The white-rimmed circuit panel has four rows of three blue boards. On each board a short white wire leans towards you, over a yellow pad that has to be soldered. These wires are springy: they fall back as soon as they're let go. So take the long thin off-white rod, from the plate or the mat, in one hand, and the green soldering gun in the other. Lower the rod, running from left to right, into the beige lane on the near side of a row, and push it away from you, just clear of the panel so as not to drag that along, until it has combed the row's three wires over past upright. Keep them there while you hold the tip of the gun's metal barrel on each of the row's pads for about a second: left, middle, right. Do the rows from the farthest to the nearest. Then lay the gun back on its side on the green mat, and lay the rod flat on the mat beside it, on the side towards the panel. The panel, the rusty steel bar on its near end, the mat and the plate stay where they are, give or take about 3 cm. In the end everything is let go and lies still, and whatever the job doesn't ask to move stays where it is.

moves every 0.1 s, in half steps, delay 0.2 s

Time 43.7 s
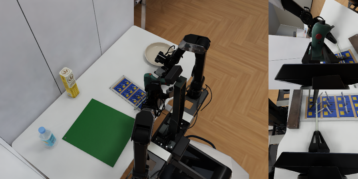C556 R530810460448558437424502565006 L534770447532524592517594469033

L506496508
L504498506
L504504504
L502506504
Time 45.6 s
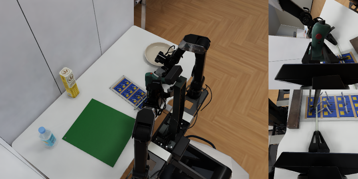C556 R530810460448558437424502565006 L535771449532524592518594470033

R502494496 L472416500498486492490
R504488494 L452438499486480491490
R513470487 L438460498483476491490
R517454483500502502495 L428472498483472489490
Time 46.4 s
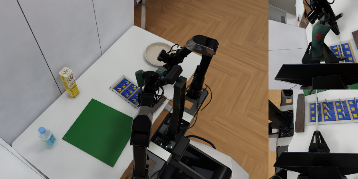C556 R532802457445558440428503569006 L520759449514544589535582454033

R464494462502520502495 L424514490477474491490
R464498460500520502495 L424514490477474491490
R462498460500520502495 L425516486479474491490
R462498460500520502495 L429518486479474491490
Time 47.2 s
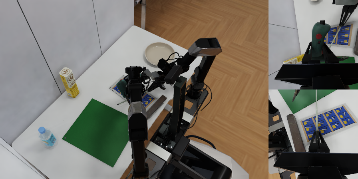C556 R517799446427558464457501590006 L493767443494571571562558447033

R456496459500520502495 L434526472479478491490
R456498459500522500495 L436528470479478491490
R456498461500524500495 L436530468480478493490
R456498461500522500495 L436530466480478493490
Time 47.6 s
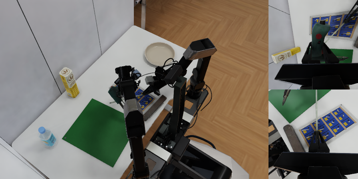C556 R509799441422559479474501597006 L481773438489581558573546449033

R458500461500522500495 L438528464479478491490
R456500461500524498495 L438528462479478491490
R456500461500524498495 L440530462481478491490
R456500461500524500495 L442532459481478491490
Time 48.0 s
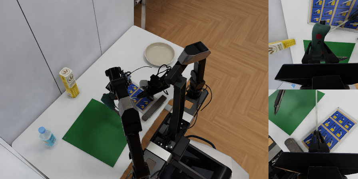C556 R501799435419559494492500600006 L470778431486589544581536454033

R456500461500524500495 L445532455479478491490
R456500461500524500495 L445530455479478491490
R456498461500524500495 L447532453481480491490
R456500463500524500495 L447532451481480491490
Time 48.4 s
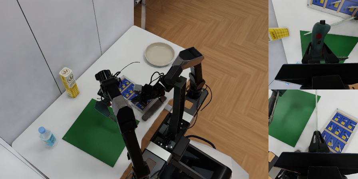C556 R492799429420559509511500599006 L459784424486594530589525462033

R456500463500524500495 L449532447479480491490
R454500463500524500495 L451530447478480493490
R456504461500524498495 L451532445478480493490
R458510461500524500495 L453532443481480491490
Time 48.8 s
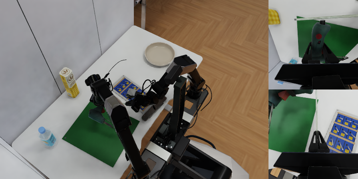C556 R484798424423559524530500596006 L450790415489598517594516471033

R468524462502520500495 L457540445481480491490
R478538465502516498495 L463544448481482491490
R489528477500508498495 L480530465486488493490
R499526486 L488534473490492495490
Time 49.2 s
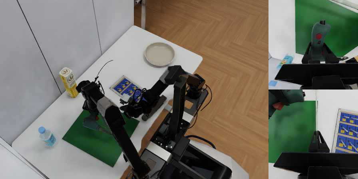C556 R477801418428559536545500589006 L441797406492600504598509481033

R505524490500502502495 L491534477490494495490
R505524490 L493536478490494495490
R506522492 L495524480492496496490
R506520496 L497520486
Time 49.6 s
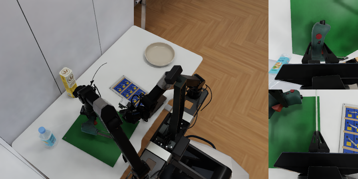C556 R476805415429559538547500588006 L438804403495600498599505485033

R504514496 L499518490
R502510496 L500516492
R504510496 L503514490
R504510496 L500510492496498498490
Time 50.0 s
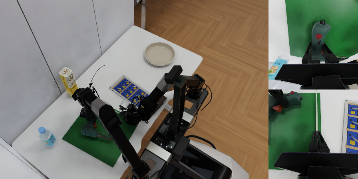C556 R477808414429559538547500588006 L438808401496600496599503486033

R504508498 L500504492
R502508496 L500506494
R504510496 L500510492
R502508496500502500515 L500506492498498500525
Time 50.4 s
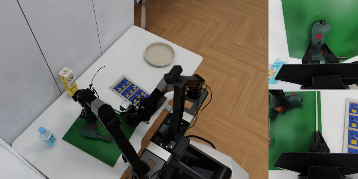C556 R477810414429559538547500588006 L437811401497600495599503486033

R502506498500502500515 L500502492498498500525
R502504498500500498512 L500500492498498498521
L502500492498498498505
L502500492
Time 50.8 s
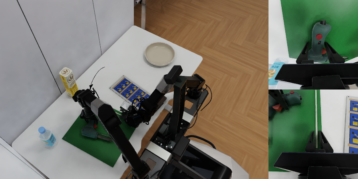C556 R478811414429559539548499588018 L437812401496600495599503486054

L502500494
hold
hold
hold
hold
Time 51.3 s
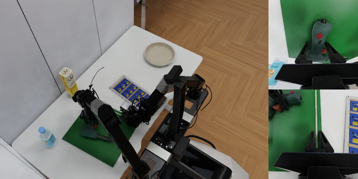C556 R478811414430559539548499588020 L437812401496600495599503487057

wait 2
R500488500 L500492500
R500476502 L500486500
R503452510 L498470502
R507434518 L498456504
R512428531 L496442506506500506500
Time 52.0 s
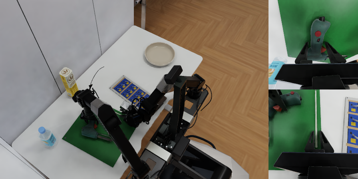C556 R478809414430560540548498588020 L438810400498600493599501487057

R516438539 L496434504510502509500
R517448547 L498438504509502511500
R519454549 L498442504511500511500
R514468535 L498464504508500508500
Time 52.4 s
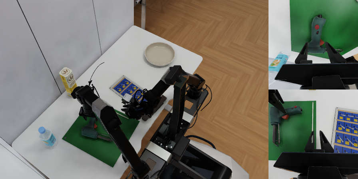C556 R480798418429559538547500588020 L438801400496600496599504487057

R509480523 L500480502506502504500
R505490514 L500488502
R505494514 L500490502
R503496510 L498494502
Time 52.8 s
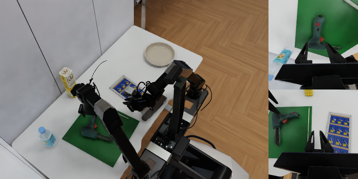C556 R483790424429559538548501588020 L437793400491600501599509488057

R502496506
R500500504
R500502504
R500502504
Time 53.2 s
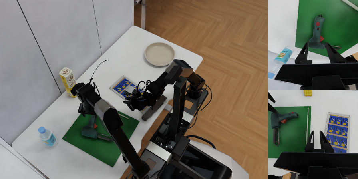C556 R483790425429559538548501588020 L437792400490599501599510488057

R500502504
hold
hold
hold
hold
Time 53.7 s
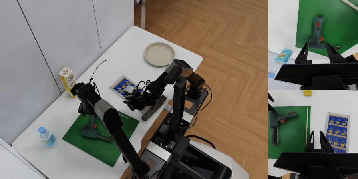C556 R483790426429559539548500588020 L437792400490599502599510487057

hold
hold
hold
hold
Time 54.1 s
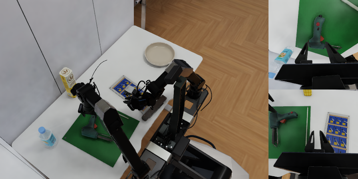C556 R483790426429559539548500588020 L437792400490599502599510487057

hold
hold
hold
hold
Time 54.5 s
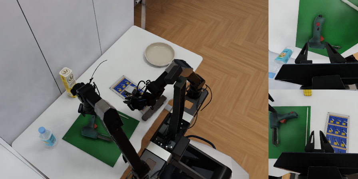C556 R483790426429559539548500588020 L437792400490599502599510487057

hold
hold
hold
hold
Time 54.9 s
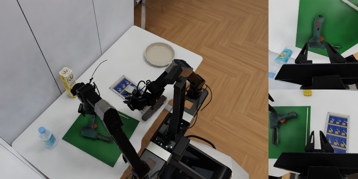C556 R483790426429559539548500588020 L437792400490599502599510487057

done
